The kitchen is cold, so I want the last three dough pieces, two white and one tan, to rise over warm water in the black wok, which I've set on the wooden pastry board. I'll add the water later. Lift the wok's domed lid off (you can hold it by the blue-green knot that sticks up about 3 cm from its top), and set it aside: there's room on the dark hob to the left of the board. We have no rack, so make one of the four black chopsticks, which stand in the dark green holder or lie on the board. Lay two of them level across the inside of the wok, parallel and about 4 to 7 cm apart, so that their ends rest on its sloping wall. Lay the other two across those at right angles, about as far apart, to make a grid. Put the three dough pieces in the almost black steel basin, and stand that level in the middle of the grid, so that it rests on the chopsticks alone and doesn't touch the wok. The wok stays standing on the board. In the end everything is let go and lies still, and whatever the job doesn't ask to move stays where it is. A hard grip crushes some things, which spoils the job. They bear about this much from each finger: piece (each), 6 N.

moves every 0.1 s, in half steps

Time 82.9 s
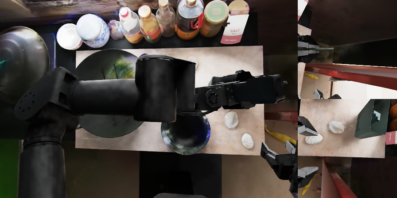C581 R578687220496588546600500509069e602606123 L552635264582553520518510402005e426611245

L455508507499498508496
L441518508499496514496
L430520513500496516496
L457508508501498510496
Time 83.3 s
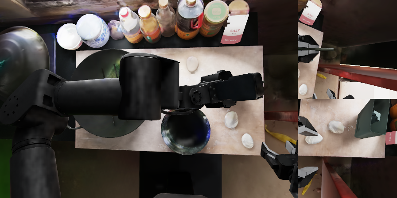C581 R578687220496588546600500509069e602606123 L541639265577561521519510402005e419609243

L457510508501498510496
L443518508498496516496
L430524513498496518496e471494489
L459510512501498510496e483502492
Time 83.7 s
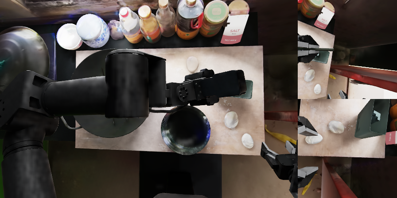C581 R578687220496588546600500509069e602606123 L530643267570569521519510402005e414607242

L459512506499496510496
L443522504498496516496
L431526511500496518496
L457512510501498510496
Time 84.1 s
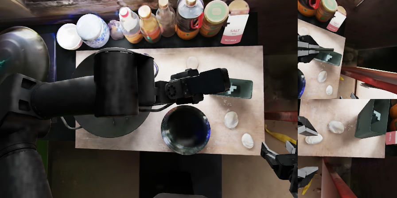C581 R578687220496588546600500509069e602606123 L520648268562576521521510403005e410606240

L457514508499498510496
L443520506498498516496
L431526509498496520496
L457514508499498510496
